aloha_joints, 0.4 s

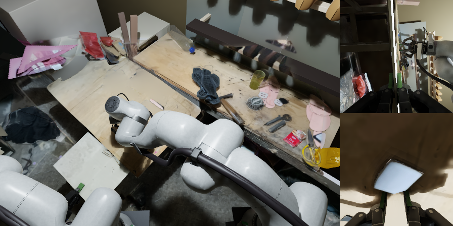R joints 55 54 -7 -78 -14 131 -81, 516 228 14, 23 -16 -96, 60 80 1, 28. L joints 63 64 24 -127 -69 70 107, 195 501 -22, 85 -52 4, -3 3 100, 4. Camera -1 52 1046, 48 1 -88, -3 -100 -2
[1.102, 1.117, 0.425, -2.217, -1.206, 1.213, 1.865, 0.05, 0.958, 0.939, -0.121, -1.360, -0.245, 2.295, -1.412, 0.32]

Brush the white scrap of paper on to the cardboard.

[1.076, 1.097, 0.416, -2.250, -1.208, 1.230, 1.876, 0.00, 1.027, 0.924, -0.111, -1.410, -0.246, 2.299, -1.320, 0.33]
